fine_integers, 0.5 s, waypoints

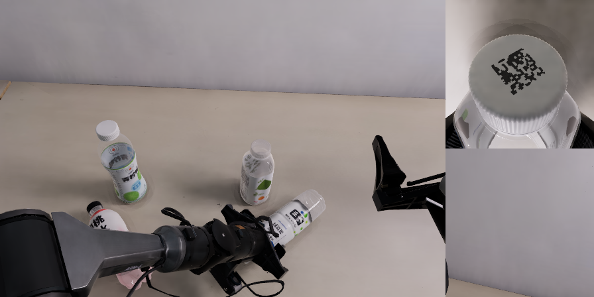R 284 -260 353, 98 18 8, 17 -97 15, 98. L 281 -98 33, 43 -48 -76, 75 66 0, 62. Camera -2 -27 677, 62 4 -79, 7 -100 0
28424,-26019,35326,-20831,-3501,-22859,9847,28082,-9829,3289,10194,22544,-3676,6201

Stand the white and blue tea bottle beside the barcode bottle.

28426,-26023,35329,-20823,-3495,-22866,9940,28895,-5074,7426,16236,18749,-2233,2180
